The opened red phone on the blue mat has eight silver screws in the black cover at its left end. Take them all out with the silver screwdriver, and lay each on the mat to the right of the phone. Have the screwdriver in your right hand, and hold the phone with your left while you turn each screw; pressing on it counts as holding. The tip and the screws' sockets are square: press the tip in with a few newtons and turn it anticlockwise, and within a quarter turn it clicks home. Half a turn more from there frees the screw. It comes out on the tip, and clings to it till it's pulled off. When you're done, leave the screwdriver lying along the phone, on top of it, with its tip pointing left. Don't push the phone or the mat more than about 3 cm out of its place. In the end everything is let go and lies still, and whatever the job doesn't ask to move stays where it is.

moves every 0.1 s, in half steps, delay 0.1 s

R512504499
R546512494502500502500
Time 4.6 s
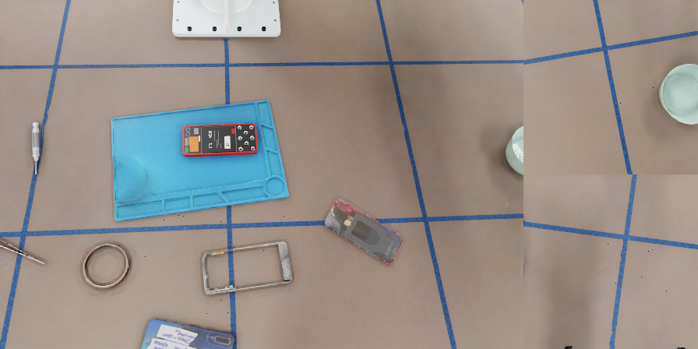C565 R293653342498600496401498484088 L699646372494600496401495515088

R598526492504498506500
R661542491504496508500
R726558500504496510500
R781572518502494508500
R733558520502496506500
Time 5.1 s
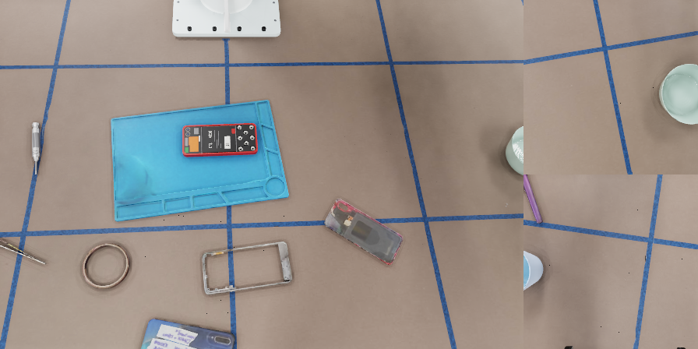C565 R313658341494600498402494482088 L699646372494600496401495515088

R760564546
R692546539
R727550564500498498500
R754552591500498494500
R709540581500498494500
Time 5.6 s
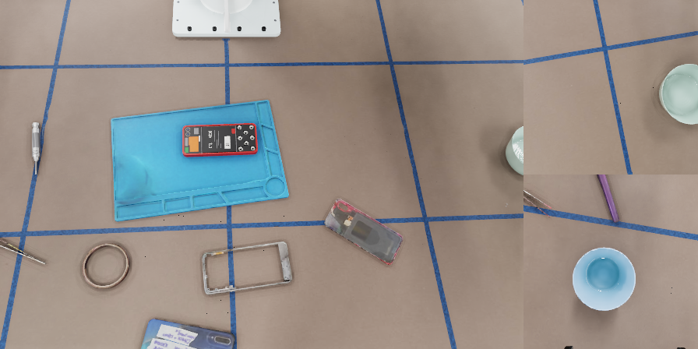C565 R348667348493600499402493481088 L699646372494600496401495515088

R722540602500500492500
R713534614502500490500
R701528617503502488500
R664520601503502488500
R613510573502500492500
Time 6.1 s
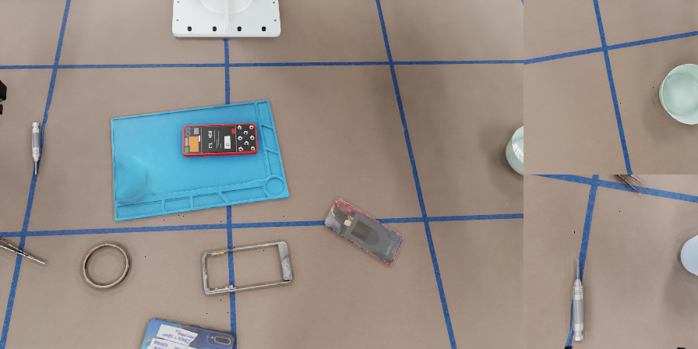C565 R381673364498600500402498481088 L699646372494600496401495515088

R568504545
R537500524
R520500511
R510500504
R504500500
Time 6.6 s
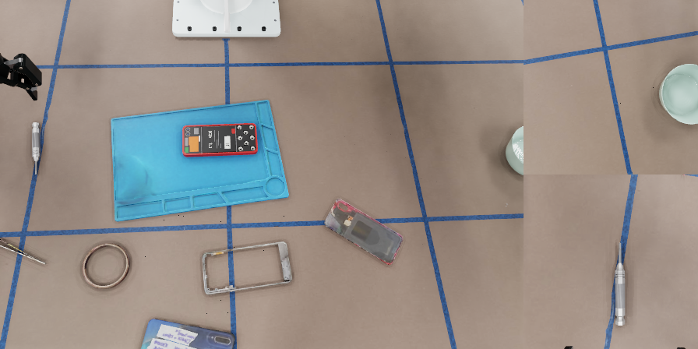C565 R389674370500600501402500481088 L699646372494600496401495515088

hold
hold
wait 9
R502526496
R503586486
R505644478498498500500
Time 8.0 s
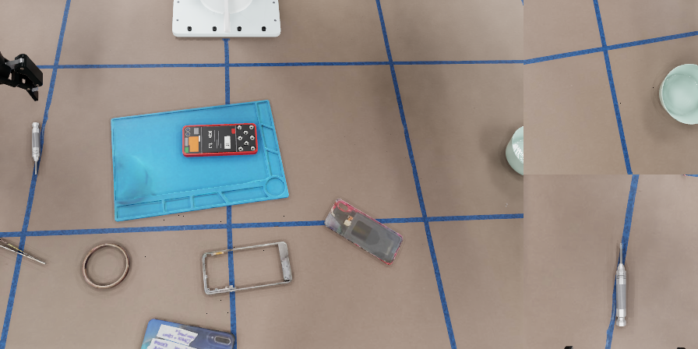C565 R389675369500600501402500481088 L699646372494600496401495515088

R505658478
R505628484
R504586492
R504548496
R504524498
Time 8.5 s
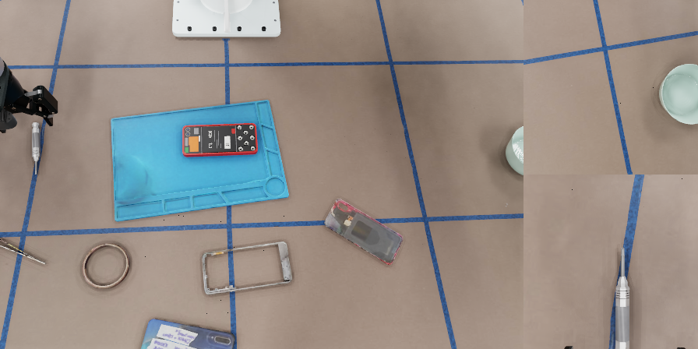C565 R389694366499600500402499480088 L699646372494600496401495515088

R504510500
R504504500
hold
hold
hold
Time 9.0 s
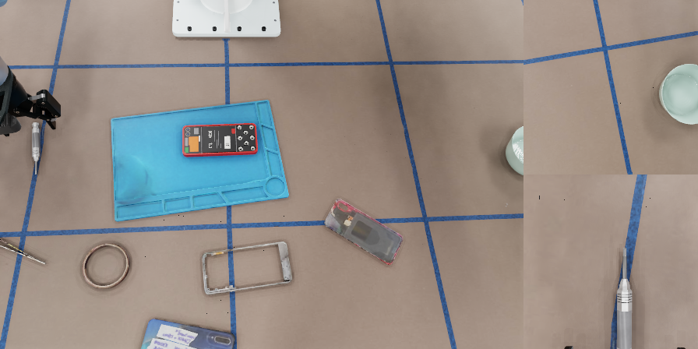C565 R389695366500600500402500480088 L699646372494600496401495515088

hold
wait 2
R500502500502500500460 L500500500500500500460
R500506500502500500460 L500500500500500500460
R500510500500500500460 L500500500500500500460
R498510498
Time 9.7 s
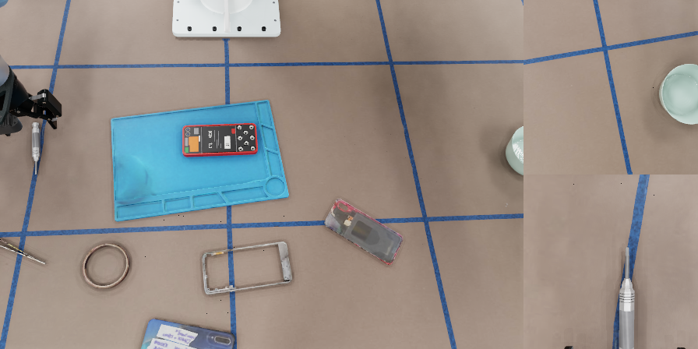C565 R390696366500600500402500480076 L699646372494600496401495515078

R498512498500500500469 L500500500500500500460
R498512500500500500483 L500500500500500500475
R498512500 L500500500500500500489
R498512500 L500500500500500500490
R498512500
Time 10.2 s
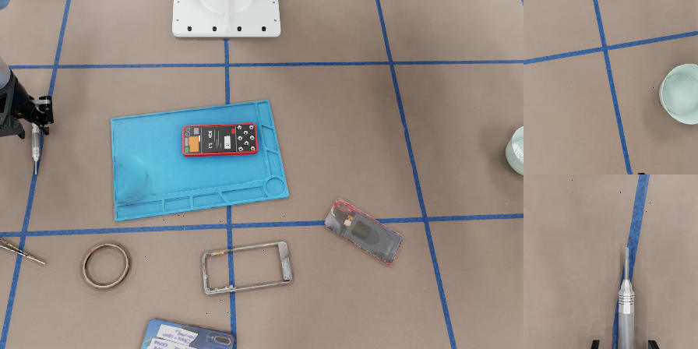C565 R389697366500600500402500480044 L699646372494600496401495515038

R500512500
R500510500
R500510500
R500510500
R498510500
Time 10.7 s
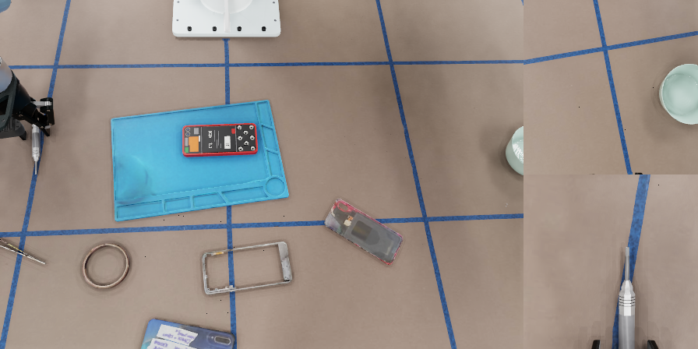C565 R389698366500600500402500480044 L699646372494600496401495515038

R498510500
R498510500
R498510500
R500508500500500500460
R500504500500500500460
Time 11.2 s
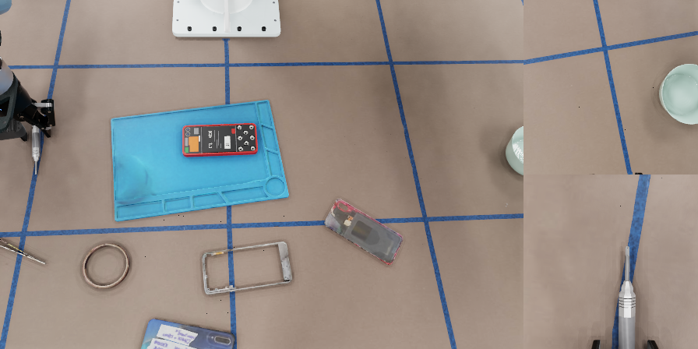C565 R389700366500600500402500480044 L699646372494600496401495515038

R500502500500500500460
hold
R498502500500500500468
R500500500500500500483
R498500500500500500487
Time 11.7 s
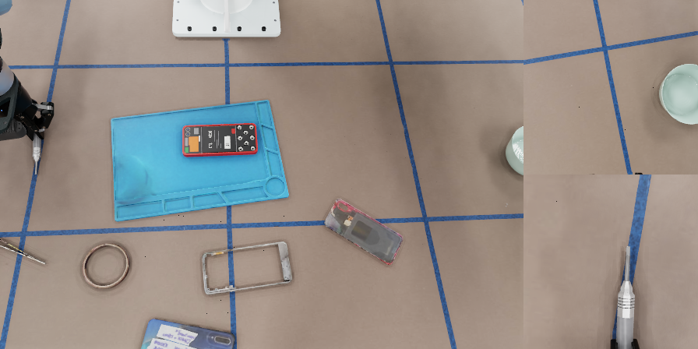C565 R389700366500600500402500480014 L699646372494600496401495515038

R498500500500500500487
R498496500500500500487 L490494500
R498492500 L480486499
R498488500 L470480501
R498484500 L464476500
R498482500 L462474500
R498482500 L460472500
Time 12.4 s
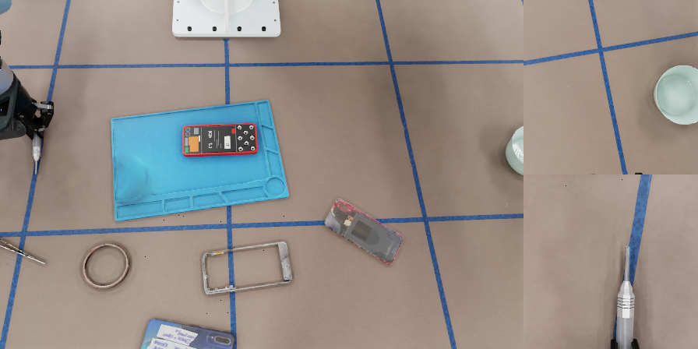C565 R390699366500600500402500480014 L696644372494600496401495515038

R498482500 L460472500
R498484500 L464476500
R498456500 L438458501
R498428500 L410438502
R496402500 L384420503
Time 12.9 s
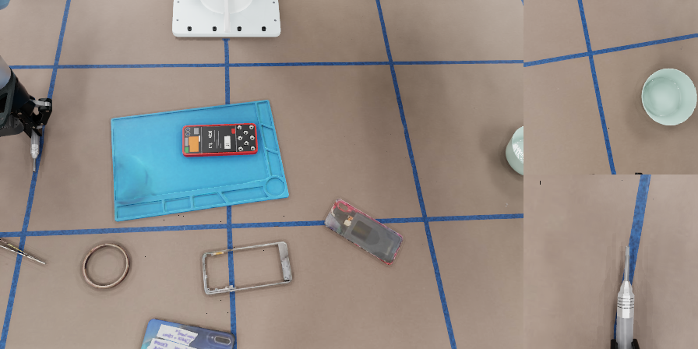C565 R390695366500600500402500480014 L689639372494600496401495515038

R496384500 L366408502
R496394500 L392426501
R496410500 L424448501
R498428500 L456470500
R498442500 L478484501
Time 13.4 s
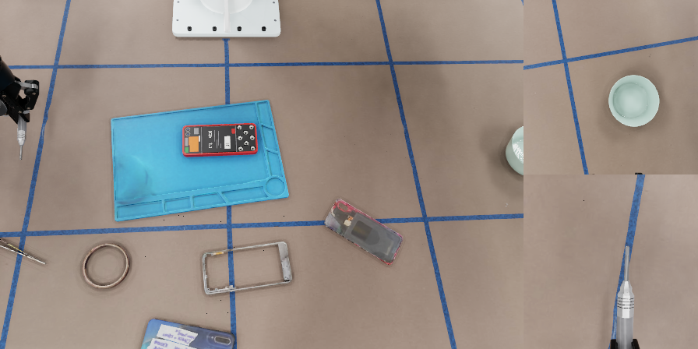C565 R390680366500600500402500480014 L673628372494600496401495515038

R498452500 L490494500
R498458500
R496466500 L506504498
R496468500 L508506498
R496472500 L510506498
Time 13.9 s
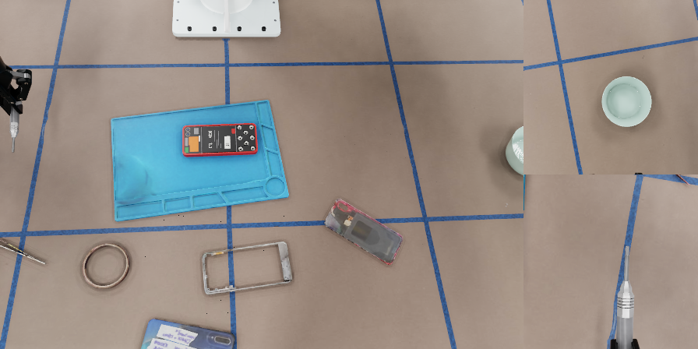C565 R390674366500600500402500480014 L671627372494600496401495515038

R498474500 L508506498
R498476500 L506504500
R498476500
R498478500
R498480500
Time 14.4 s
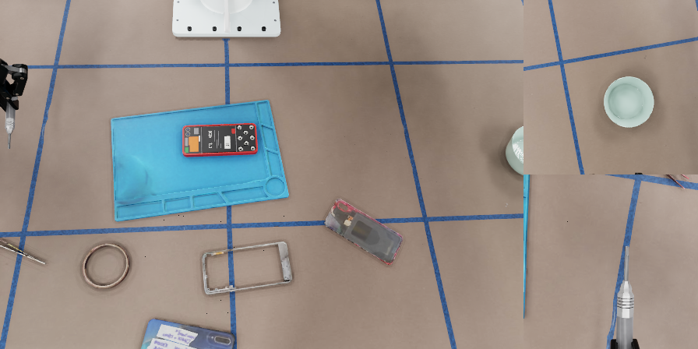C565 R390671366500600500402500480014 L672628372494600496401495515038

R498482500
R498484500
R498484500
R498486500
R498486500
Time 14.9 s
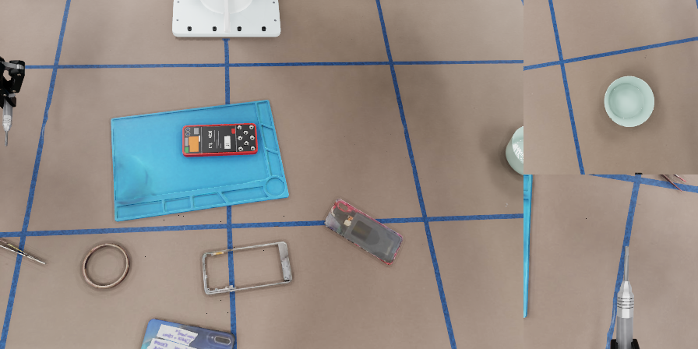C565 R389669366500600500402500480014 L672628372494600496401495515038

R498488500
R500488500
R500488500
R500488500
R500488500
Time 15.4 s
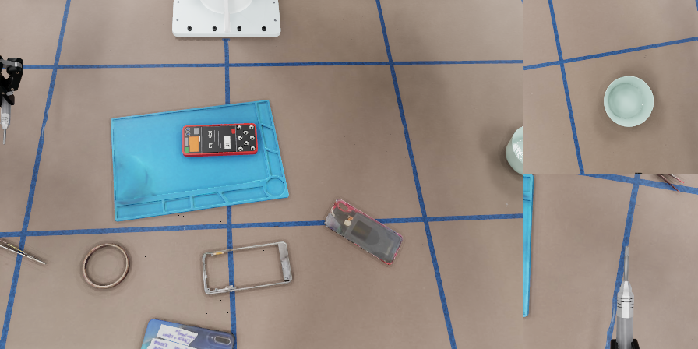C565 R389667366500600500402500480014 L672628372494600496401495515038

R500488500
R500488500
R500488500
R500488500
R500490500
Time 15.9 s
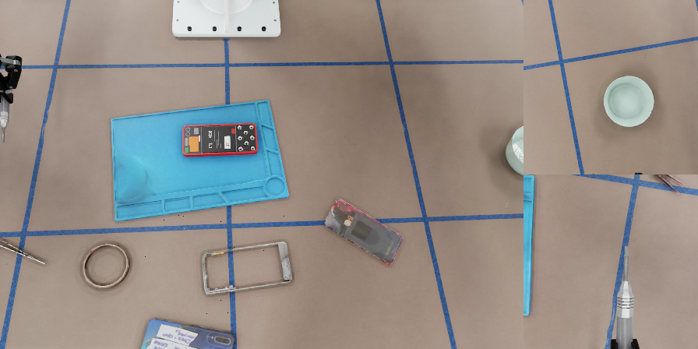C565 R389666366500600500402500480014 L672628372494600496401495515038

R500492500
R500494500
R500496500
hold
hold
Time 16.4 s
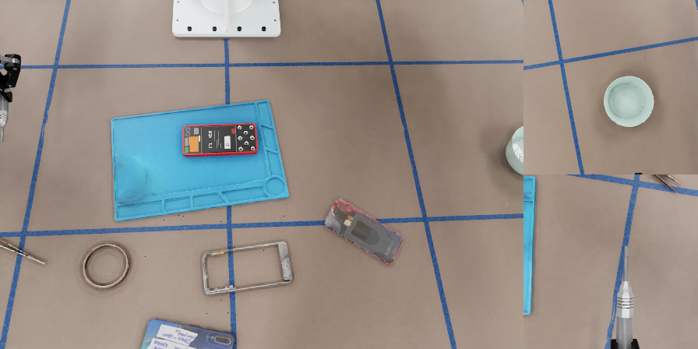C565 R389665366500600500402500480014 L672628372494600496401495515038

hold
R512500499500500498490
R546504494496502490490
R599506490493504478490
R659508491492506464490
R718504500492508450490
R766494514495510436490
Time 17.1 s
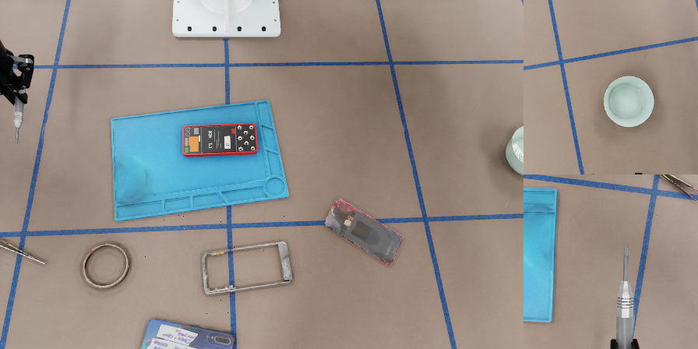C565 R403665365510599497402510482014 L672628372494600496401495515038

R718494516496508448490
R737480533501508440490
R746466551507510436490
R763450572513510429490
R709456563513508442490
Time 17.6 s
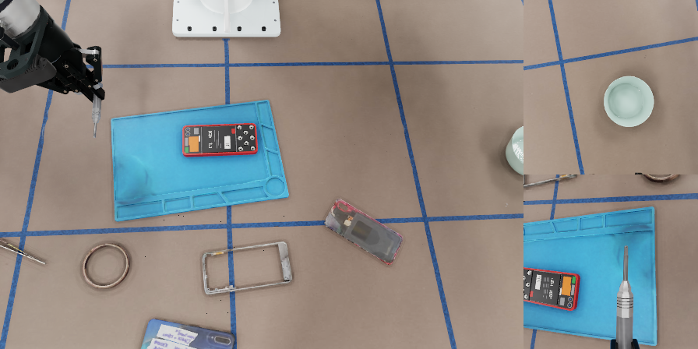C565 R440662369541591495409540486014 L672628372494600496401495515038

R701448573517506443490
R679444576520506447490
R661444577520504451490
R627452566518502459490
R586468548513502473490
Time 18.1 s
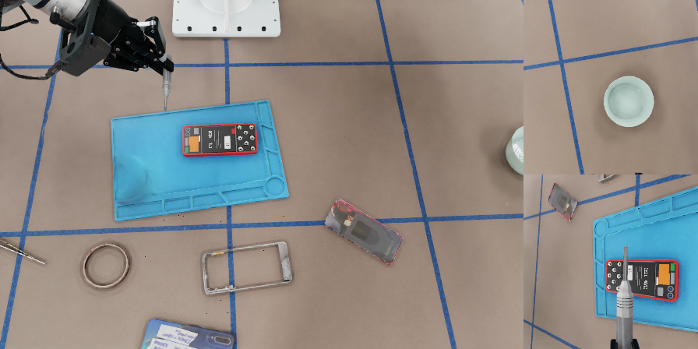C565 R470653381567575501426567494014 L672628372494600496401495515038

R551482528509500484490
R525492515504500492490
R512498509
R506500506
R504502504
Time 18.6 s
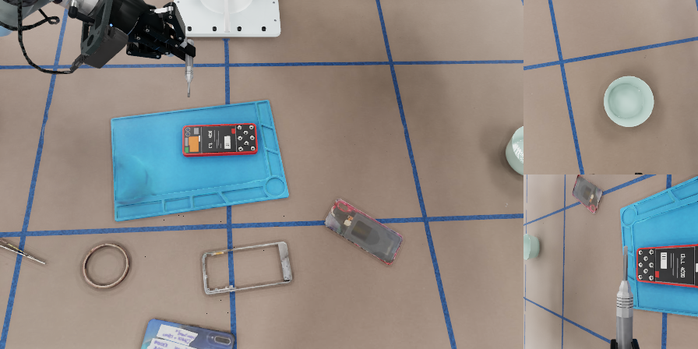C565 R474651383570571503429570496014 L672628372494600496401495515038

R502502502
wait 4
L496500496
L485504483
L468510465498500498500
L443518439496502498500
L414526416494502496500
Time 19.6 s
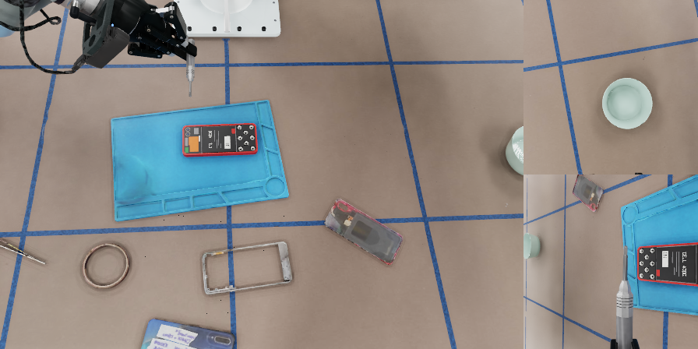C565 R474652383570571503429570496014 L669628370494600496401495515038

L379536395492502498500
L343544381490502500500
L304554371488502503500
L264562369486502507500
L306550401488502507500
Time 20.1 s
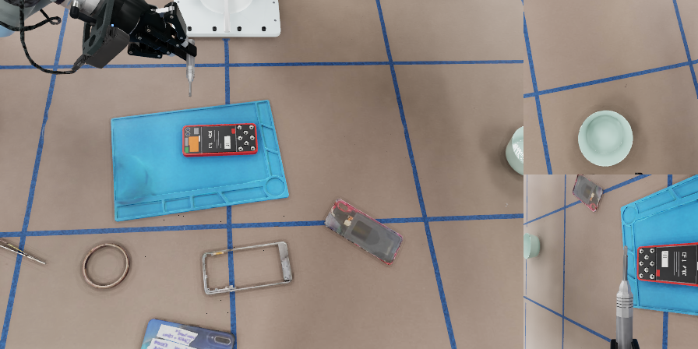C565 R474652383570571503429570496014 L648634353495599491401496516038

L276554408487500513500
L241558420487500519500
L286546440491500516500
L242550449491498524500
L203552467493498530500
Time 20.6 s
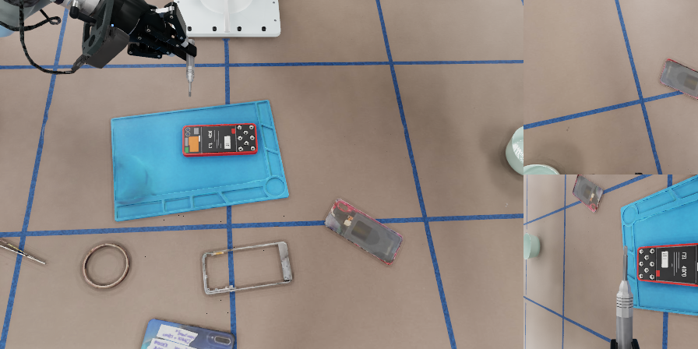C565 R474651383570571503429570496014 L613642340487598485402490517038

L257542477495498526500
L214542495497496532500
L288530503499498524500
L243530523501496532500
L202526545504494540500
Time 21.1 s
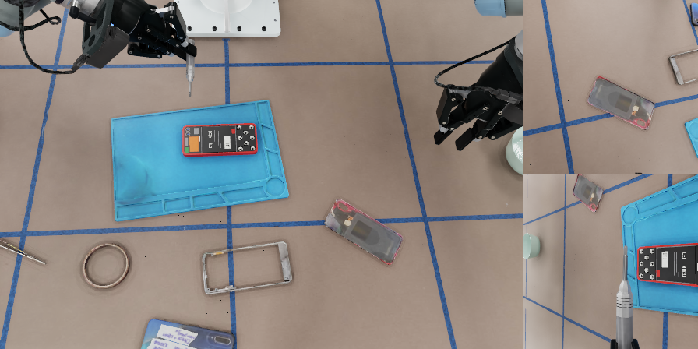C565 R474651383570571503429570496014 L571649338472594482405475516038

L254520543504496534500
L221514566508494540500
L295508553509496530500
L266502576512494537500
L243494597516494543500
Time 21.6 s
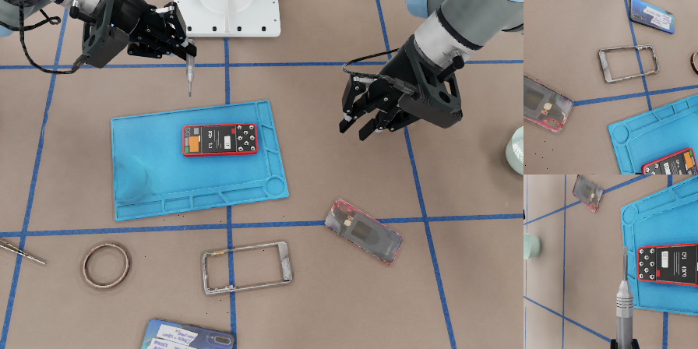C565 R474651383570571503429570496014 L537651345457589485410458513038

L292494583514494535500
L277486598518494539500
L283480608522494539500
L283472616524494539500
L299468617524494537500
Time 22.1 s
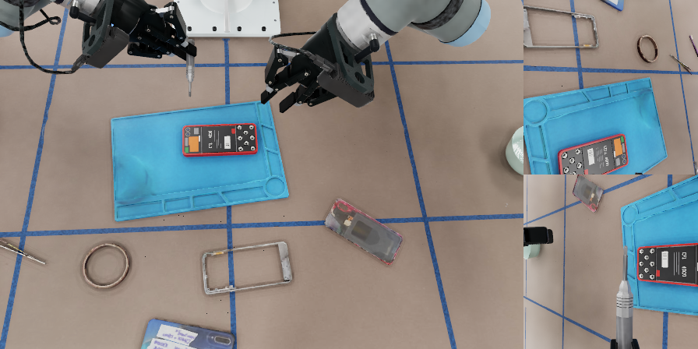C565 R474651383570571503429570496014 L502649360440579491420440505038

L331470605523494531500
L376474581517496523500
L420484552511498515500
L455490530506498508500
L475496515504500504500
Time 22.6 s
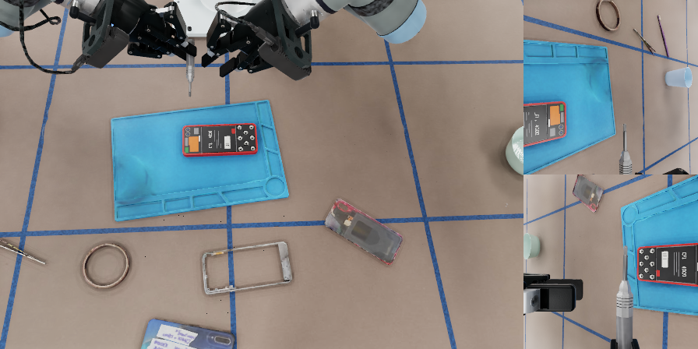C565 R474651383570571503429570496014 L482645373430572496428430497038

L488498507
L494500504
L496500502
hold
hold
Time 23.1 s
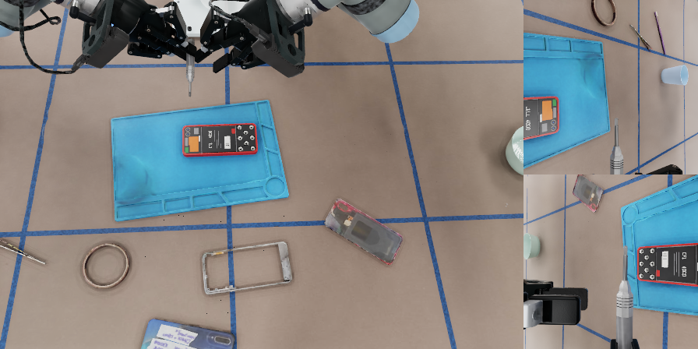C565 R474651383570571503429570496014 L480645373430571497429430497038

L484516499
L456544498
L442558497
L450550498
L464536498
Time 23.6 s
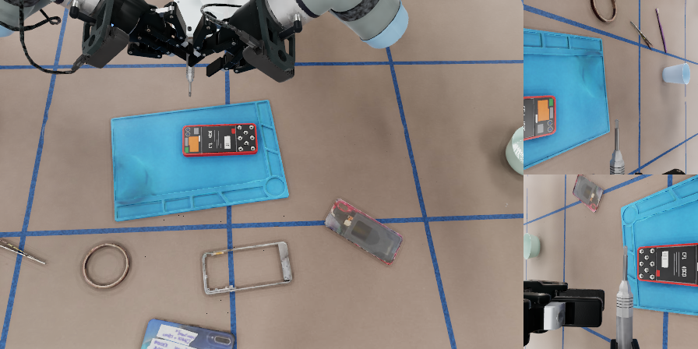C565 R474651383570571503429570496014 L476650373430571497429430497038

L480520497
L490510498
L496504498
hold
hold
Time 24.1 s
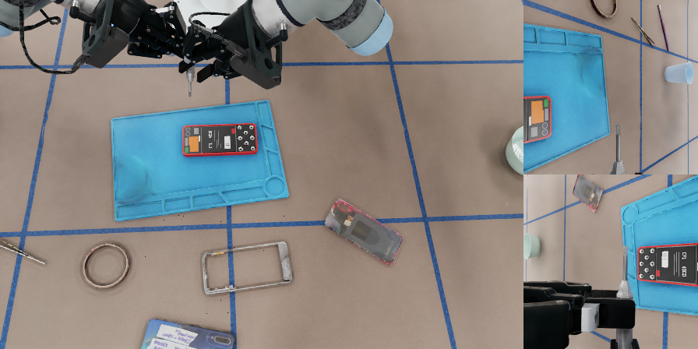C565 R474651383570571503429570496014 L473653373430571497429430497038

hold
hold
L502500500500500500462
L502500500500500500462
L502500500500500500462
hold
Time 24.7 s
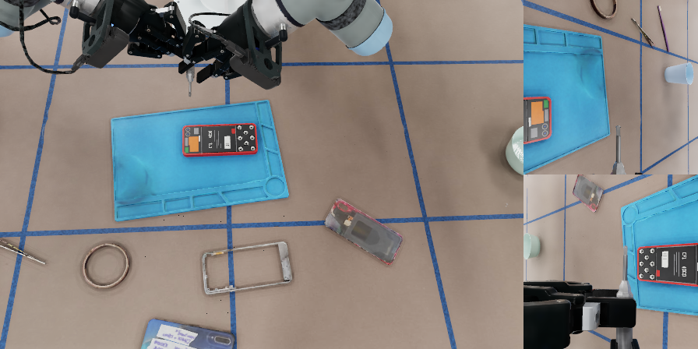C565 R474651383570571503429570496014 L473653373430571497429430497028

L502500500500500500472
L502502500500500500485
L502502500500500500486
L502502500500500500486
R500500500500500500521
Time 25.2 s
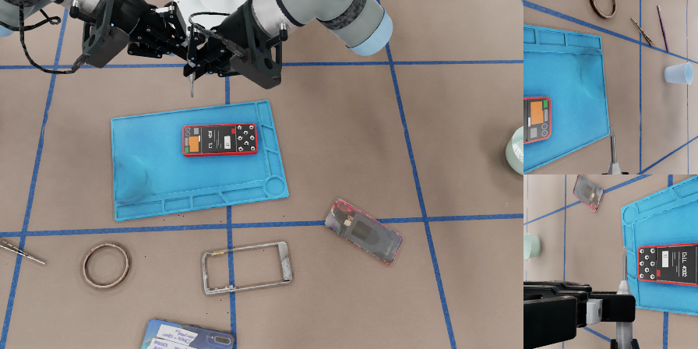C565 R474651383570571503429571496014 L473652373429571497429429497015

R500500500500500500521
R500500500500500500521
R500500500500500500521
R492492498500500500515 L500500500528472501490
R484486495 L500500500552446502490
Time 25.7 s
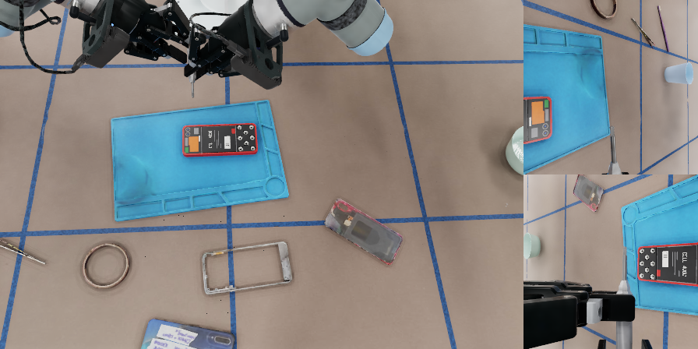C565 R474651383570571503429571496035 L473653373429571497429429496015

R482482495 L500500500562438503490
R480480489 L500500500572426503490
R481480485 L498500500574424503490
R483480481 L498500500576424503490
R485484481 L498500500564436503490
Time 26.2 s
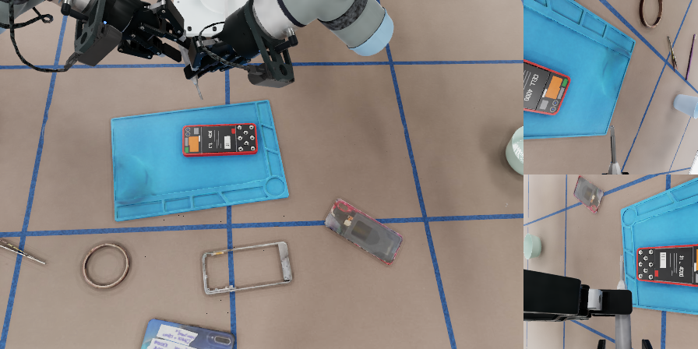C565 R471649382570571504429571496035 L473653373430571497443440444015

R489486479 L498500500558442503490
R493490480 L500500500552448502490
R495492478 L500500500548452502490
R497494478 L500500500546454502490
R497494478 L500500500542458502490
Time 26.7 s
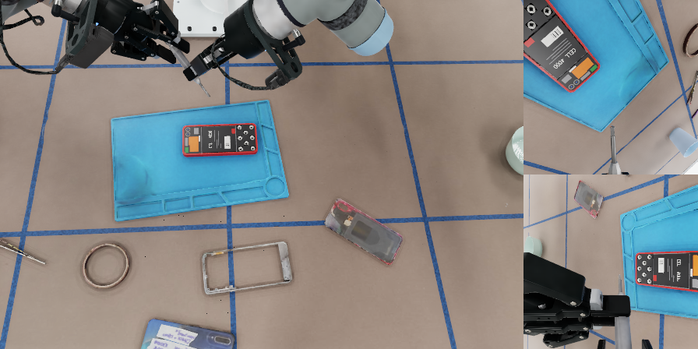C565 R470647379570571504429570496035 L473653373430571497461457419015

R499494480 L500500500538462502490
R499496484 L500500502532468501490
R501496484 L500500502530472501490
R501498486 L500500502526474501490
R501498486 L498500502526476501490
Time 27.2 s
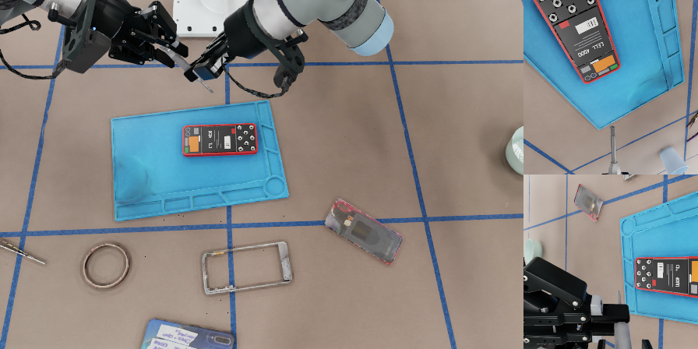C565 R470647377570571504429570496035 L473653373430571497477473407014

R503498486 L498500500524476501490
R503498488 L498500500522478501490
R503500488 L498500500520480501490
R502500490 L498500500518480501490
R502500490 L500500500518482501490
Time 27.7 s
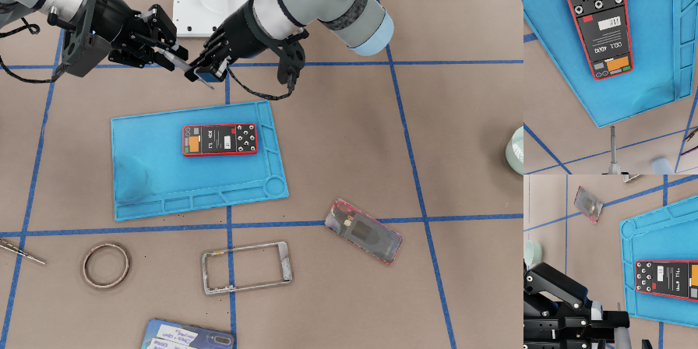C565 R470647375570571504429570496035 L473653373430571497488484402014

R502500490 L498500500518482501490
R502498490 L500500502518482501490
R502498490 L500500502518482501490
R502498490 L500500502518482501490
R502498490 L498500502518482503490
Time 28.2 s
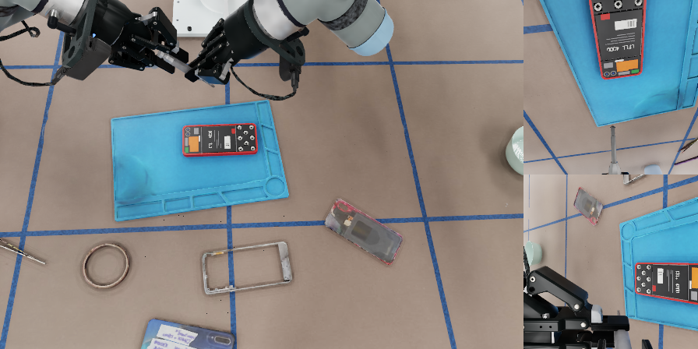C565 R470647374570571504429570496035 L473653373430571497497493400014

R502500490 L498500500516484501490
R502500492468468499500 L498498500512488503490
R502498494436436497500 L498500500508492500490
R502498494408406494500 L500500500504496500490
R500498496388388493500
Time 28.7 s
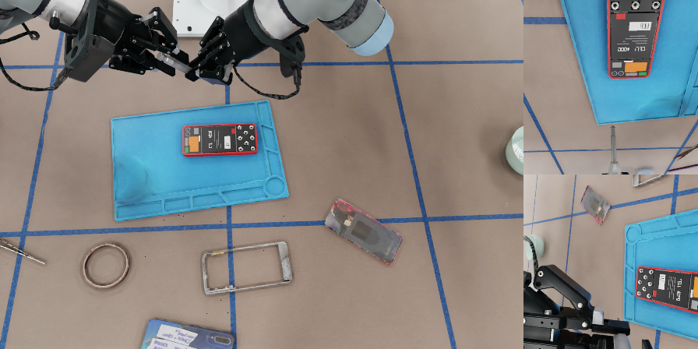C565 R470647373570571504432569475035 L473653373429571497504499400014

R500498496378378493500
R500498498372372492500
R500498498368370494500
R500498498366366494500
R500498498394396495466
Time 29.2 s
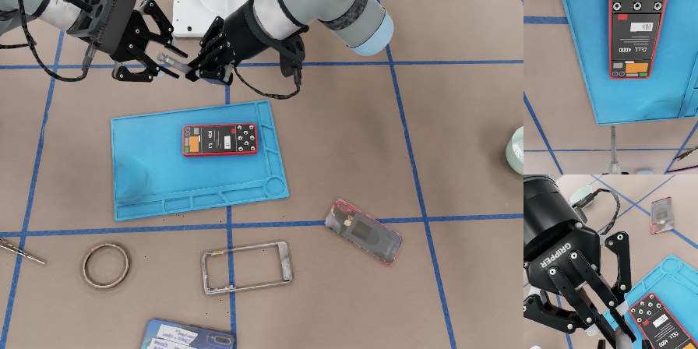C565 R470647373571571504472532409035 L473653373430571497505500400014

R500498498424424497466
R500498500452452498466
R500498500474474499490
R500498498488488499478
R500498500494494500486
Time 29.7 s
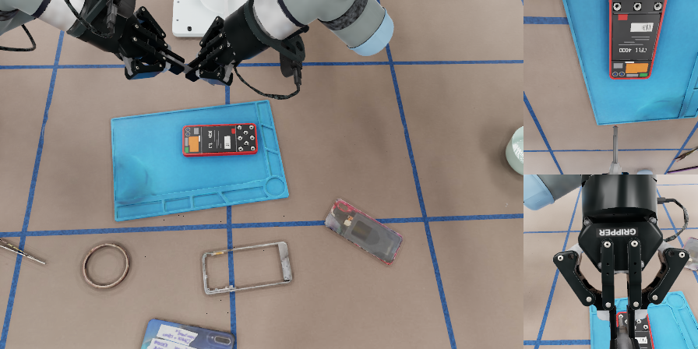C565 R470647373570571503503501400015 L473653373430571497505500400014

R500498500498496500486
R500498500498498500486
hold
L500500500500500500516
L500500500500500500516
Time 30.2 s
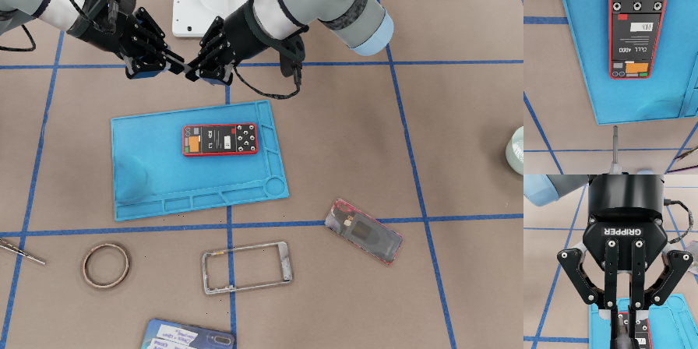C565 R470647373570571504505500400015 L473653373430571497504500400014

L500500500502500500516
L500500500502500500516
L516482501502500500506
L534464502500498500492
L564432501500498500492
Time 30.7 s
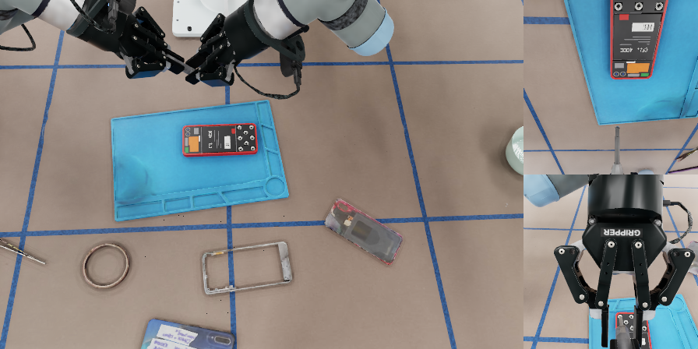C565 R470647373570571503505500400015 L474652373430571497504500400030

L588408502500498500492
L576420501
L556442502
L534466502
L518482501
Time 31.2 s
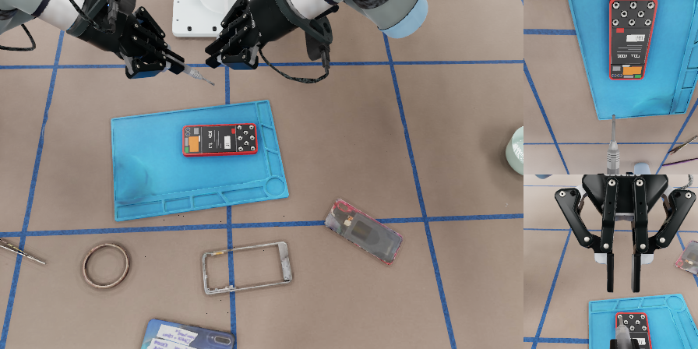C565 R470647373570571503505500400015 L484641374430571497505500400022

L510492500
L504496498
L502498498
hold
hold
